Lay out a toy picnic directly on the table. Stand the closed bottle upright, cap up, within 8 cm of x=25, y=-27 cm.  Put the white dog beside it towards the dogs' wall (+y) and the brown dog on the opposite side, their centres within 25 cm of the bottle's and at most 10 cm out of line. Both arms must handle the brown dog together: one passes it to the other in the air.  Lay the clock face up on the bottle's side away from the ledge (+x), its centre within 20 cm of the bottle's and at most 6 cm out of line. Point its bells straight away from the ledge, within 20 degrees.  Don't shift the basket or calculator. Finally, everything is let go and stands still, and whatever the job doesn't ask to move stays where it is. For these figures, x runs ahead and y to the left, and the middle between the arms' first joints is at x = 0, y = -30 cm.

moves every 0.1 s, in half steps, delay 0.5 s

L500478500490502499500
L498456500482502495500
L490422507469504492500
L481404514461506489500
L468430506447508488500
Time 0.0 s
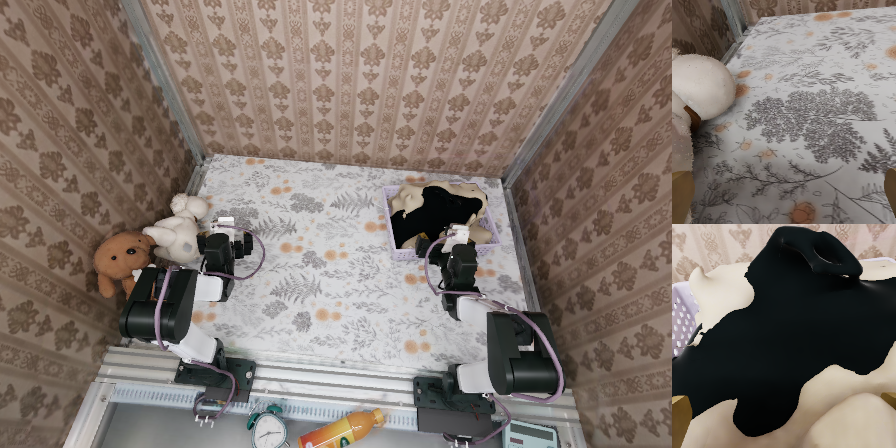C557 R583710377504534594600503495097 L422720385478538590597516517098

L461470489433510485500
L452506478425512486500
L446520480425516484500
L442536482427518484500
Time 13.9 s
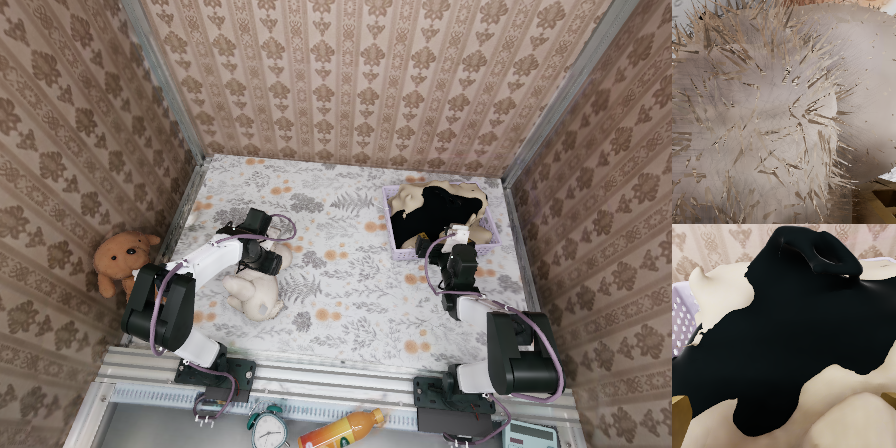C557 R583710377504534594600504495097 L454729360510597522595497469049

L494494502
L494494502
L494494502
L494494502
L496494502
L496494502
L498496502
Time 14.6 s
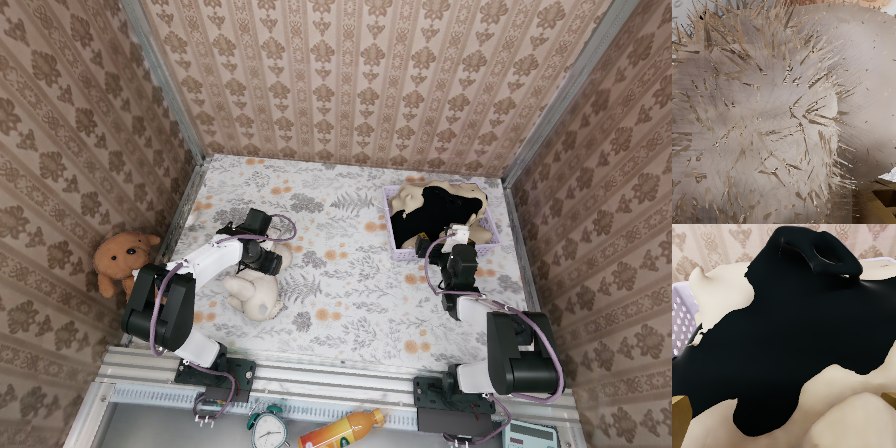C557 R583710377504534594600504495097 L454729361510597523595497469049

L498496504
L498496504
L498496504
L498496504
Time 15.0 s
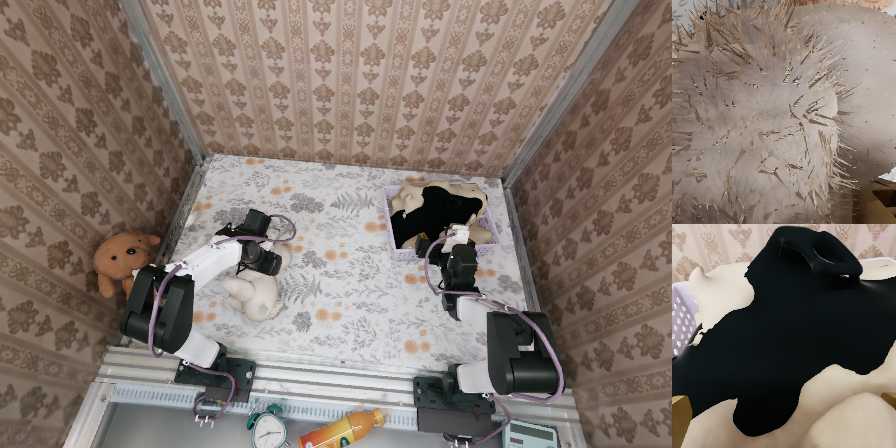C557 R583710377504534594600504495097 L454729360510597524596498471049

L498496504
L498496502
L498496504
L498496504
L498496504
L498496504502500502531
L498496504502500502531
L500496502500500502526
L506496502
L508496499
L508496499
L508476493
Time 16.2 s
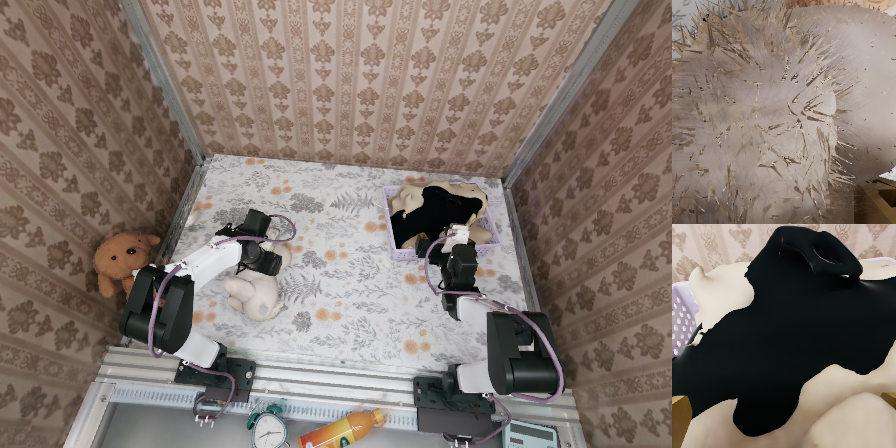C557 R583710377504534594600504495097 L453729361508597524596499471065

L505454488
L502426480500502494500
L502404476498502494500
L496398468498500498500
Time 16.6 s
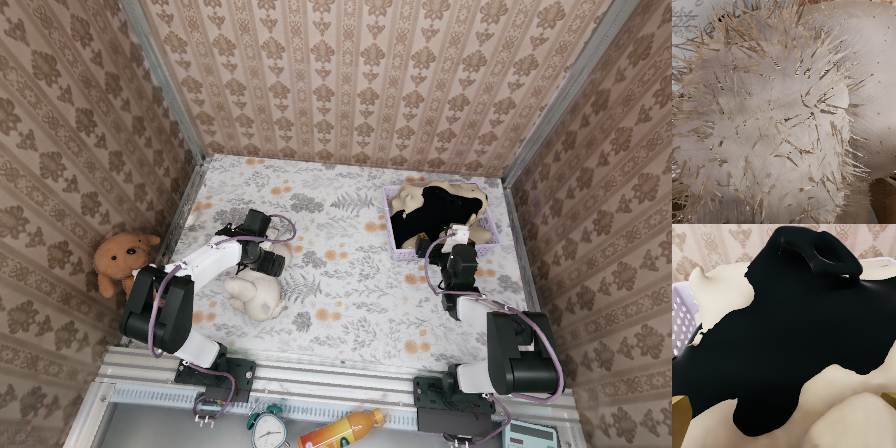C557 R583710377504534594600504495097 L452729361506597525596501472079

L489402459496496500500
L472414446499484508500
L461420439503474512500
L453432439507464515500
L446440446511458517500
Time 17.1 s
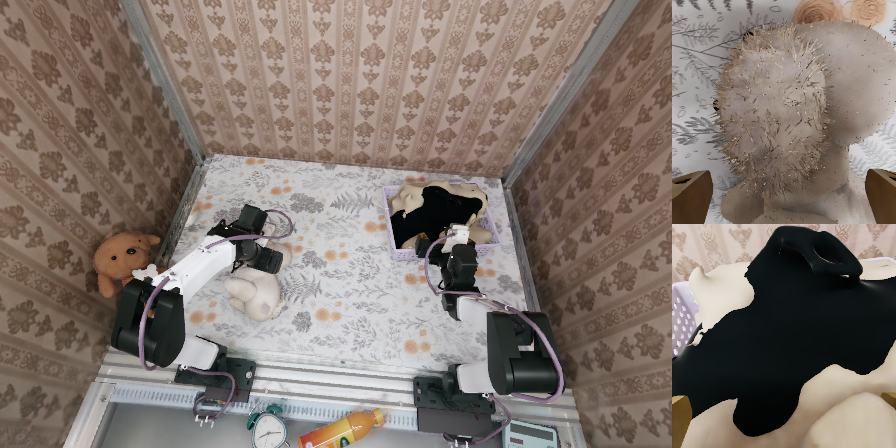C557 R583710377504534594600504495097 L452719360507595529596501472079

L442450452514452519500
L440454456515450519500
L438460457518450521500
L434460457518450521500
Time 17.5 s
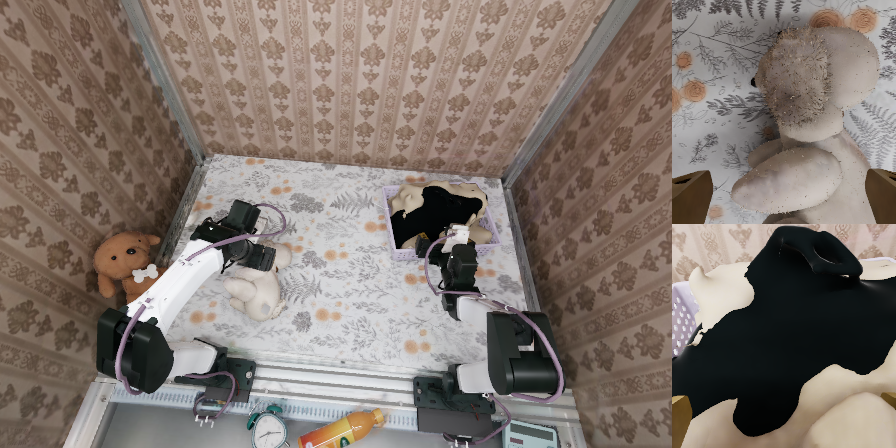C557 R583710377504534594600504495097 L448705355501594535597507478079

L431466459518448521500
L427470460518448523500
L423474464518448523500
L421476464518448525500
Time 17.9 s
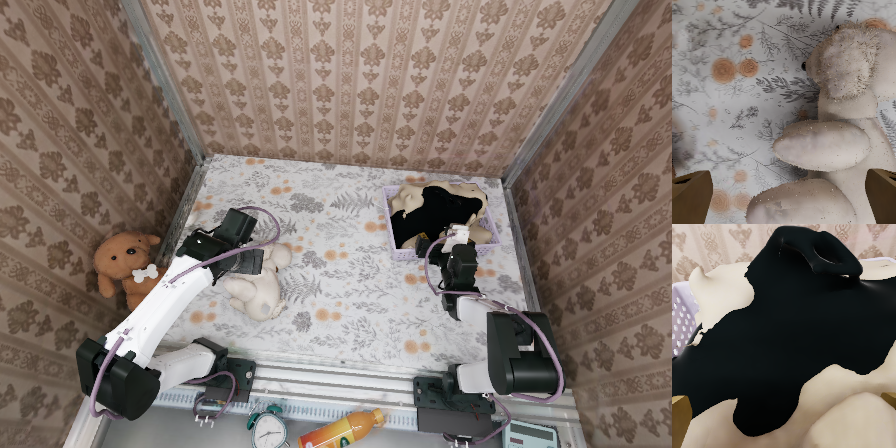C557 R583710377504534594600504495097 L441697349485589544599517499079

L417482468518448525500
L417484470520450525500
L414486475520450527500
L412486479522450526500
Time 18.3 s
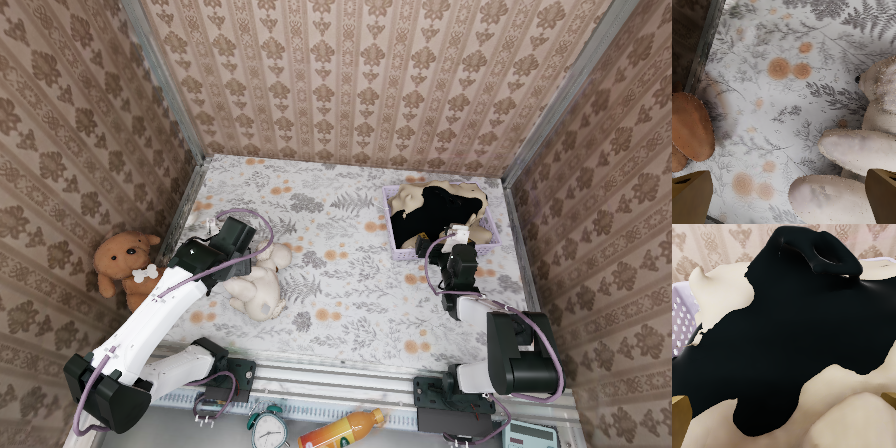C557 R583710377504534594600504495097 L432691346466581549594525524079

L409490485522450526500
L411494491522452526500
L416496502526456524500
L427494512526462520500
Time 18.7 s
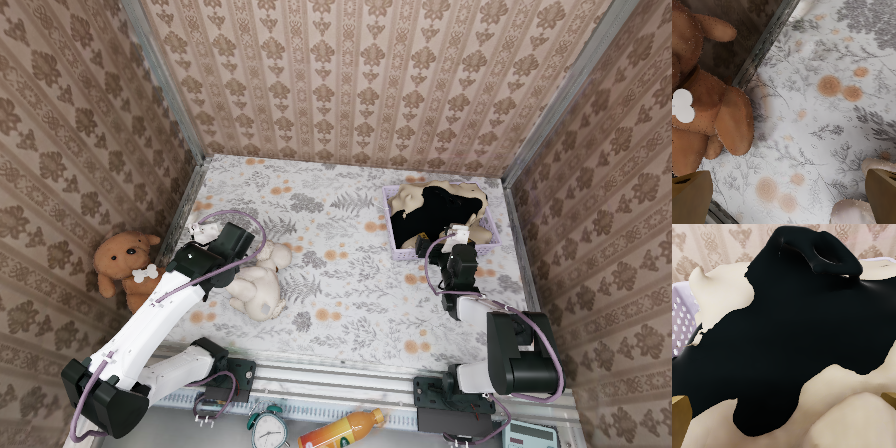C557 R583710377504534594600504495097 L422689343448570548583529548079

L439494517523470516500
L451494518519476515500
L461498517513482515500
L467500515509486513500
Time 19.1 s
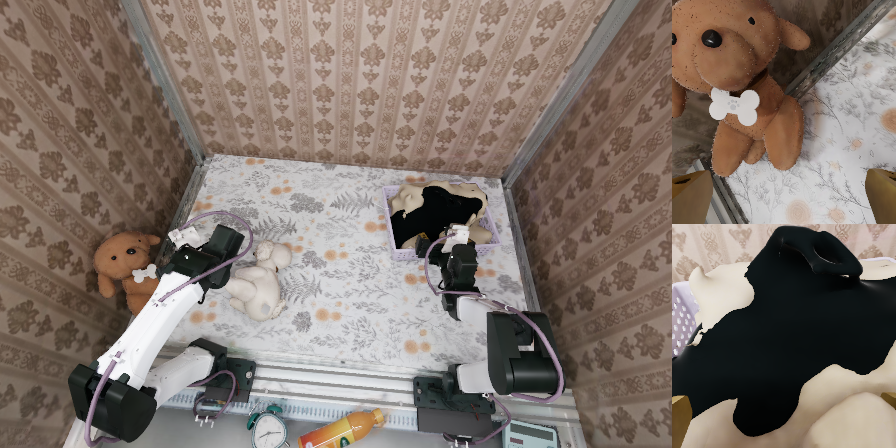C557 R583710377504534594600504495097 L409689341428558538564534569079

L473500514505488512500
L475500512503490510500
L483500509501492508500
L482504505498492506500
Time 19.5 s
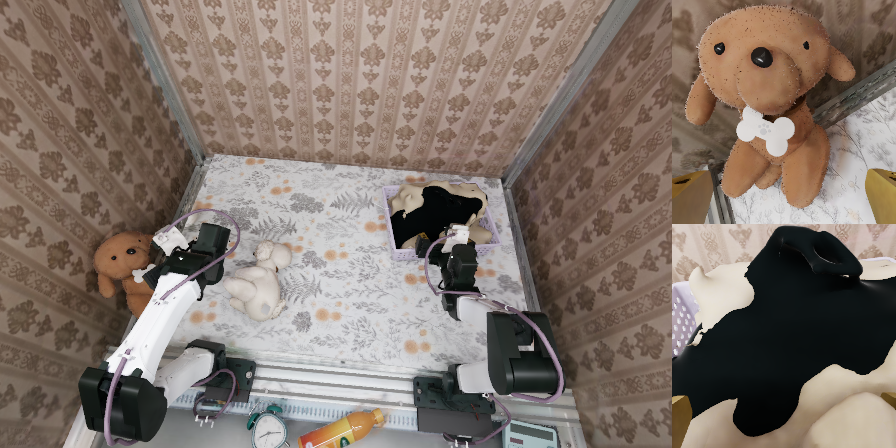C557 R583710377504534594600504495097 L399689342418548532549528583079

L482504505498492506500
L478506506498492506500
L482506505498494506500
L488504505496496504500
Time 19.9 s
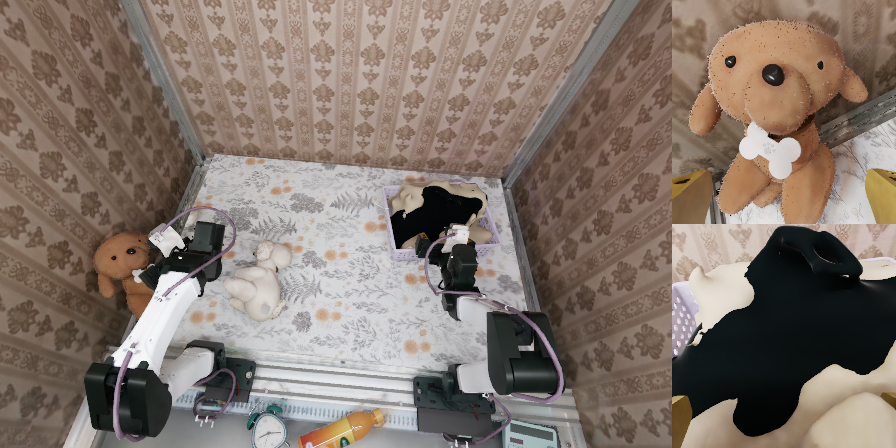C557 R583710377504534594600504495097 L395689343415543529542525587079

L494504504496498504500
L494504502494498504500
L494504500494498502500
L496506500492498503500
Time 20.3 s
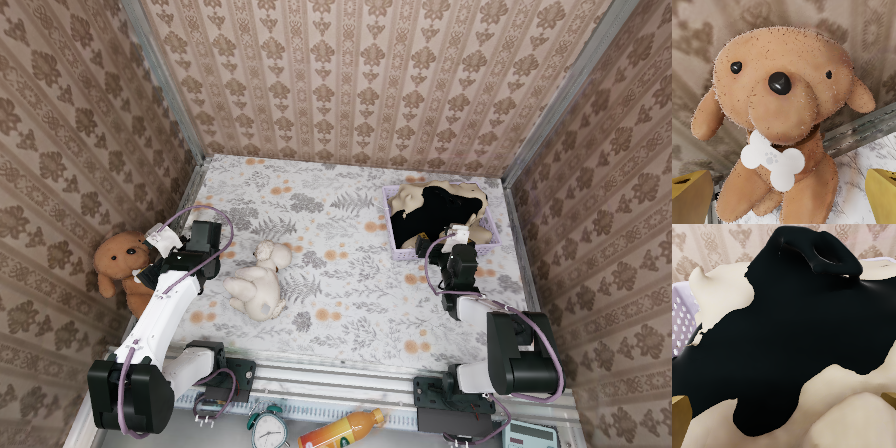C557 R583710377504534594600504495097 L393689344413541527539524589079

L496506500492498503500
L496506500492498503500
L496504500494498502500
L496504500494498502500
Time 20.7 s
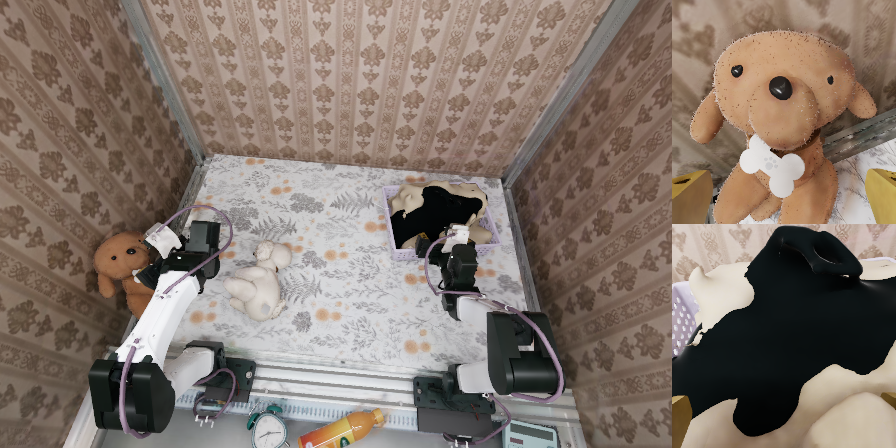C557 R583710377504534594600504495097 L392689344412540527538523590079

L496504500494498502500
L496504500494498500500
L496504500494498500500
L496504500494498500500
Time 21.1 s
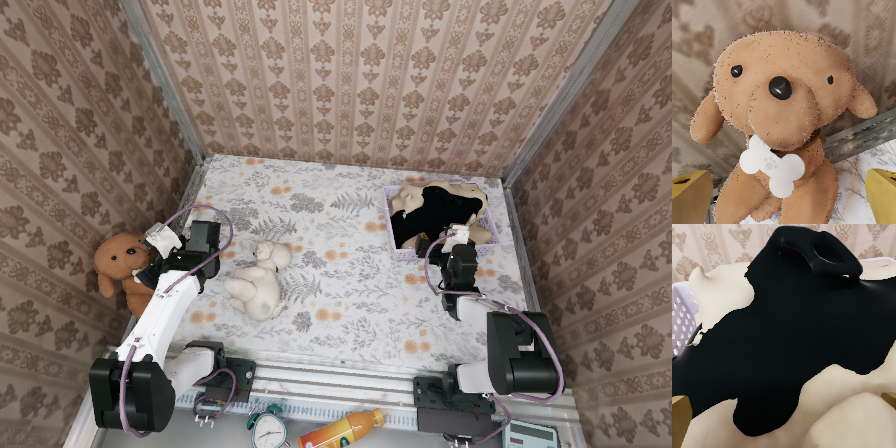C557 R583710377504534594600504495097 L392689344412540526538523590079

L496504500494498500500
L496504500494500500500
L496504500
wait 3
L484506503498502502500
L470512504500502506500
L463514509
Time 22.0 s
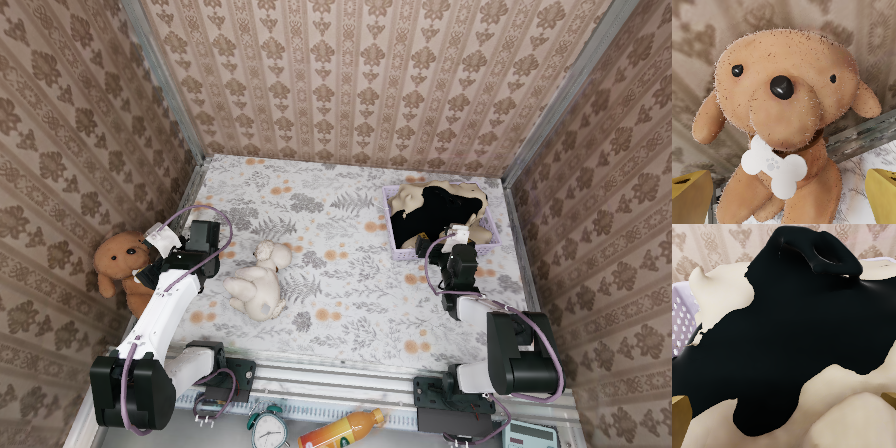C557 R583710377504534594600504495097 L392689344412540525537525589079

L467508517506506504500
L470502528508508499500
L474504530508510497500
L484502529508510497500
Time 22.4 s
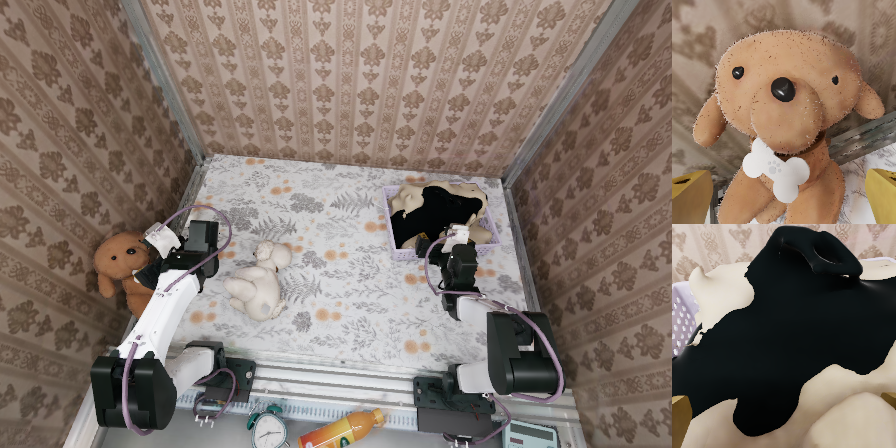C557 R583710377504534594600504495097 L390690344411539524536527589079

L488506529506512496500
L490510527506512496500
L488512523504510496500
L492514523504510496500
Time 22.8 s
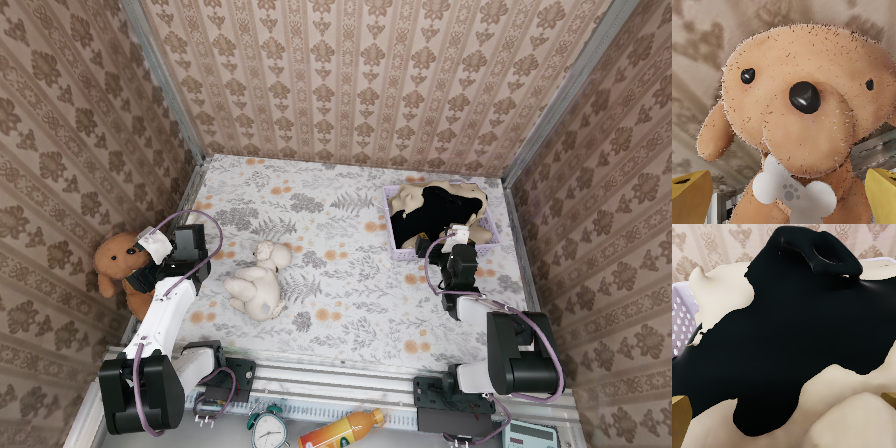C557 R583710377504534594600504495097 L383693343409536521532530590079

L494512525504510496500
L492512525504508496500
L490512523504508496500
L492510523504508496500
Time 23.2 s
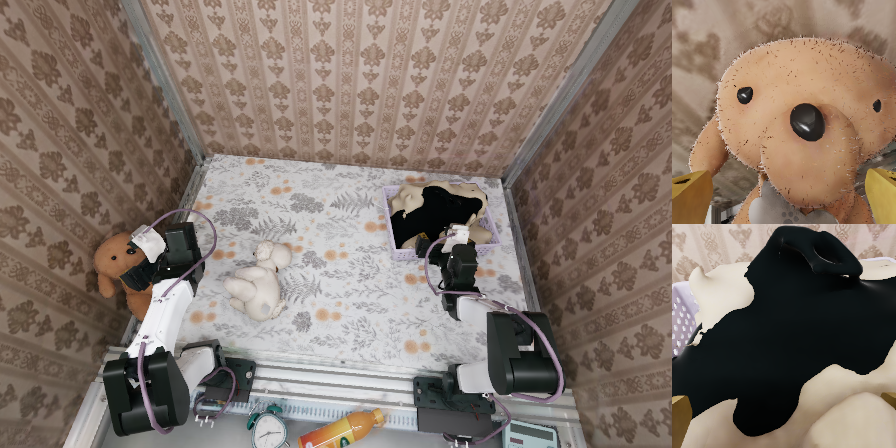C557 R583710377504534594600504495097 L380693344409535522533528590079

L498508520506510496500
L504506520506510496500
L505506518504508496500
L505504516504508496500
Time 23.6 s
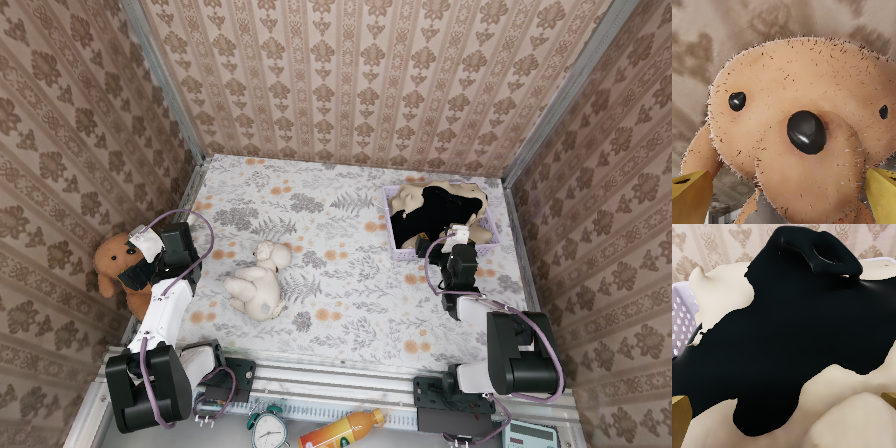C557 R583710377504534594600504495097 L377694345409535522533529590079

L505504516504508496500
L505504516504508496500
L505504516506508496500
L505504516506508496500
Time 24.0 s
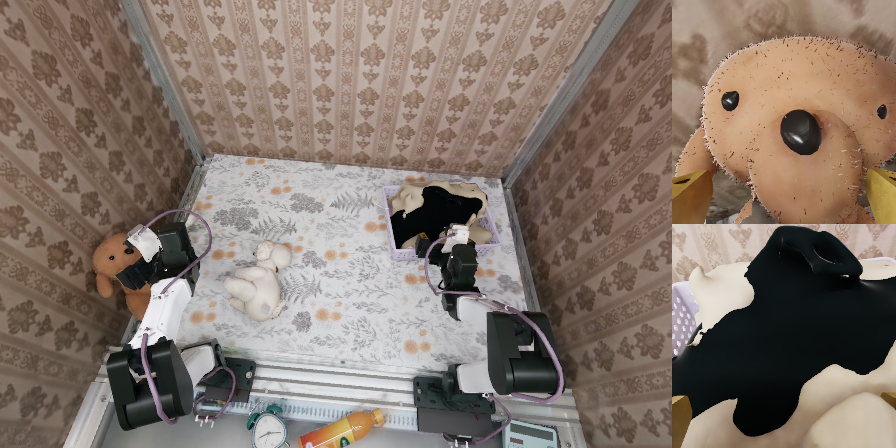C557 R583710377504534594600504495097 L376695346409535523534529590079

L505504514504506496500
L505504510504504496500
L503504510504504496500
L503504510502504496500
L503504510504504496500
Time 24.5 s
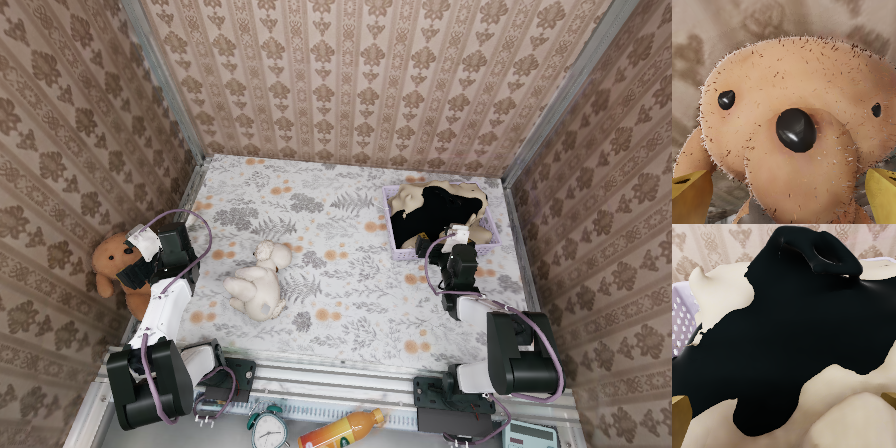C557 R583710377504534594600504495097 L376695346410536524535528589079

L503504510
L503502508
L503502508
L503502508
L503502508
L503502508
L503502508
L502500506
L502500504
hold
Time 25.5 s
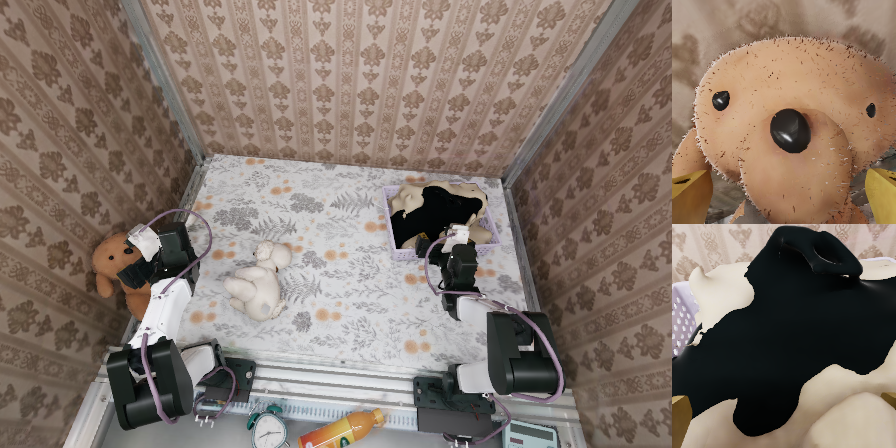C557 R583710377504534594600504495097 L376695347410536525536528589079

hold
hold
L500498504502500500495
L500498504502500500495
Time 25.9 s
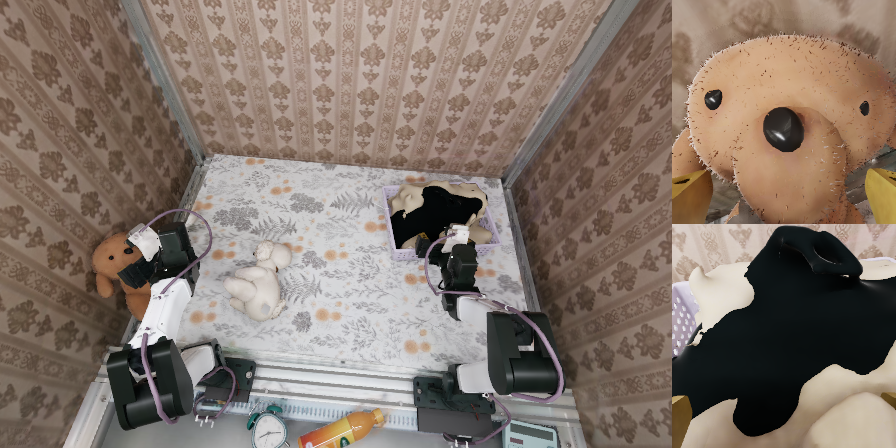C557 R583710377504534594600504495097 L377695347411537526537527589079

L500498502502500500492
L500498502502500500492
L500498504502500500492
L500498502502500500492
L500498502502500500492
L500498502502500500492
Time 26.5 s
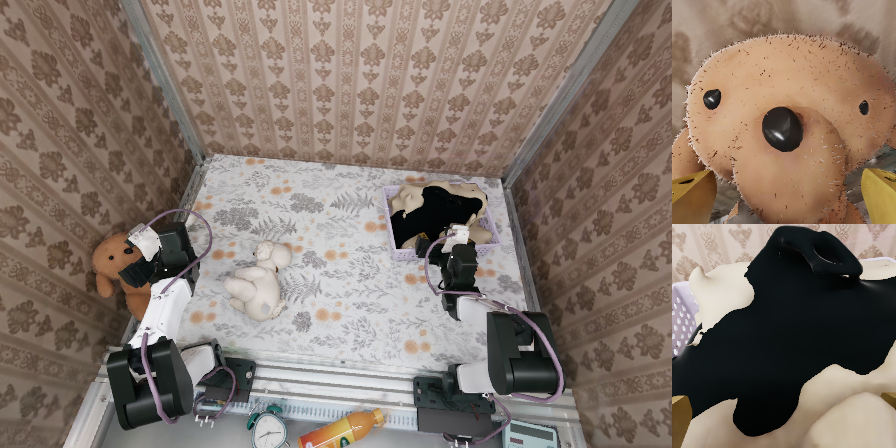C557 R583710377504534594600504495097 L377696347411537526537527589073

L500498502502500500492
L500498502502500500492
L500498502502500500492
L500498502502500500492
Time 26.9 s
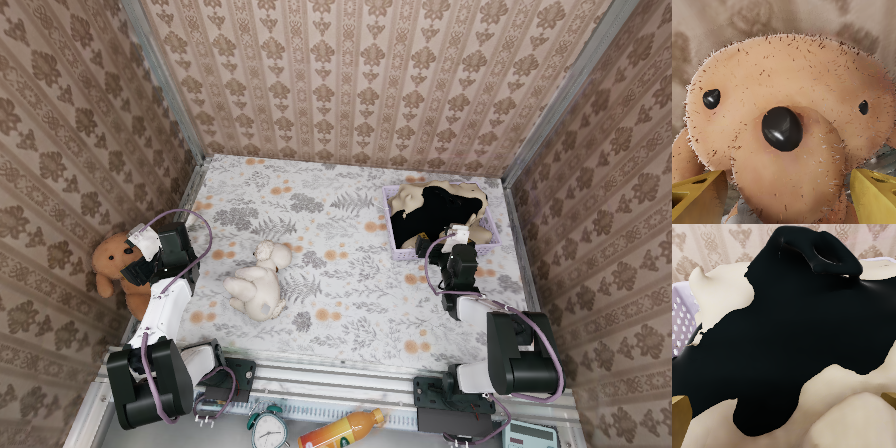C557 R583710377504534594600504495097 L377696347411537526537527589061

L500498502502500500492
L500498502502500500492
L500498502502500500492
L500498502502500500495
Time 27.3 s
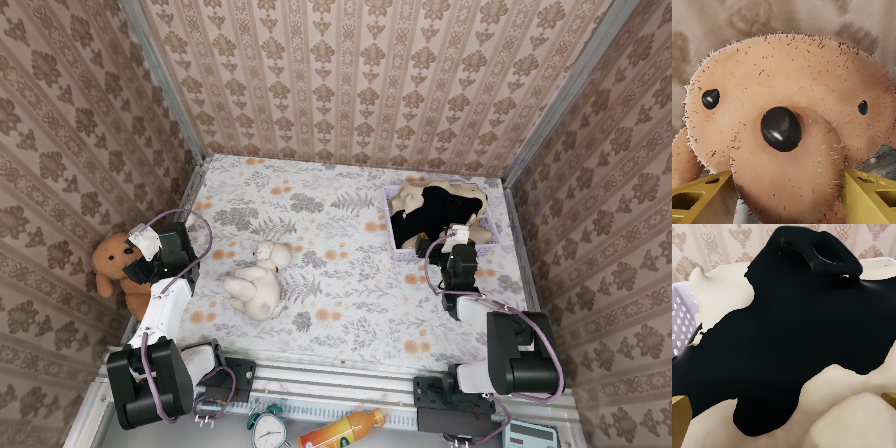C557 R583710377504534594600504495097 L377696347411537526537527589050

L500498502502500500495
L508474501500500500506
L516452503
L529428506500506500500
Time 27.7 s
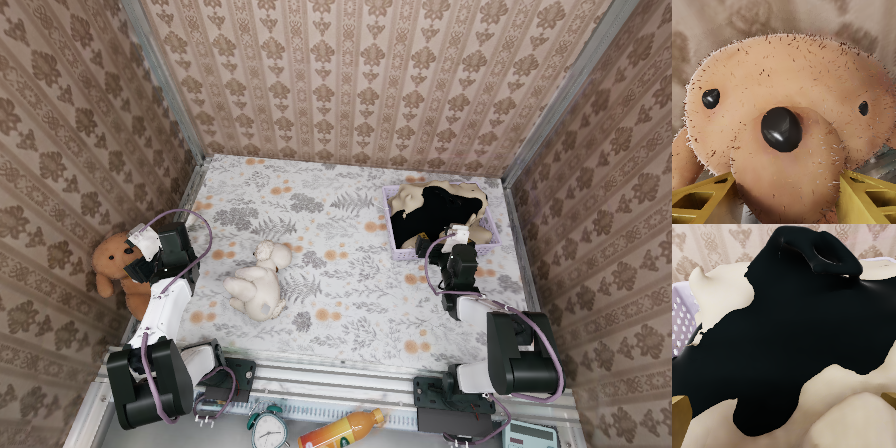C557 R583710377504534594600504495097 L377696347411537526537527589044

L539412507498512502500
L544410501494514502500
L531432492492508503500
L535438491488514503500
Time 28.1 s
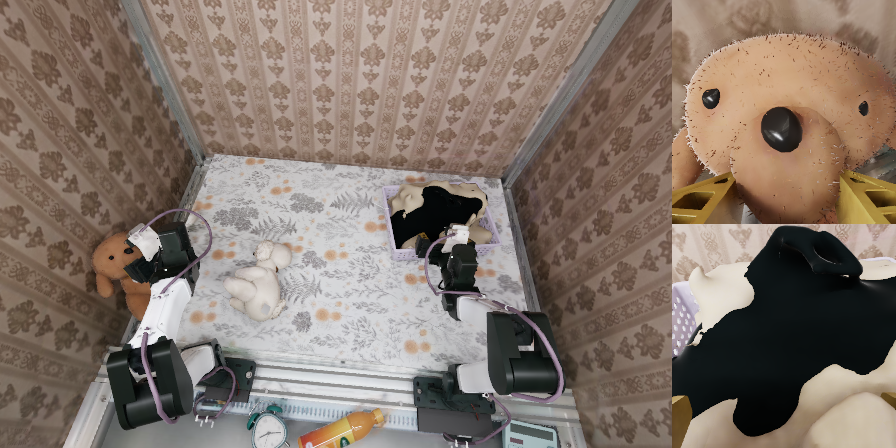C557 R583710377504534594600504495097 L377695348411538526538526589044

L542440493486522503500
L548436498486526503500
L554428504488536505500
L561434505485544507500
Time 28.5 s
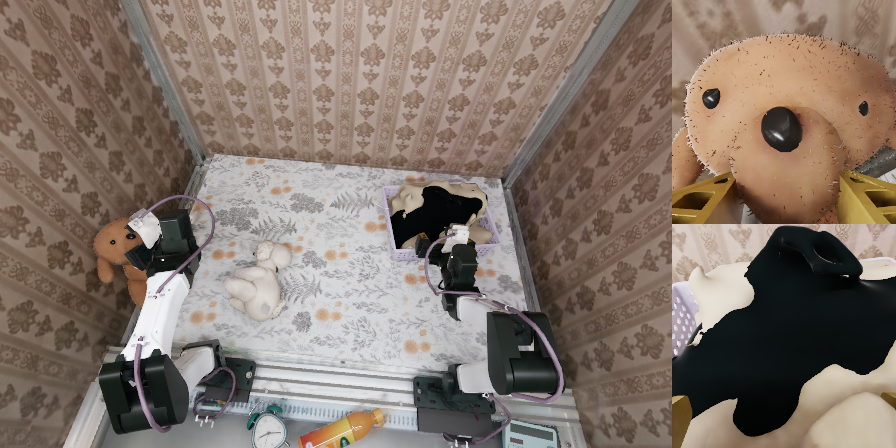C557 R583710377504534594600504495097 L383683352414538535545523586044

L567440507481552510500
L569442507481554512500
L571446507481556514500
L573452506481556515500
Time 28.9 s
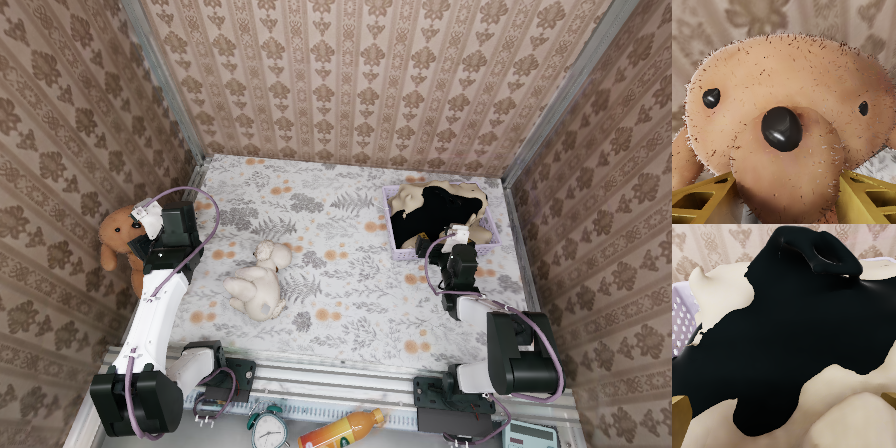C557 R583710377504534594600504495097 L390675355419539543554524580044

L573456504481556517500
L572458502483556519500
L572462500483556519500
L574464500484556521500
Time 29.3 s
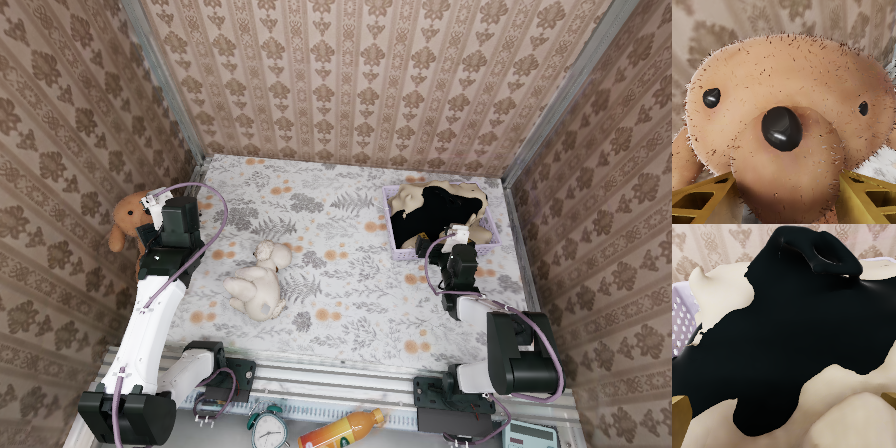C557 R583710377504534594600504495097 L400667358431540560572528564044

L574468500484556521500
L574474500484556523500
L574482498484556523500
L576488500484556525500
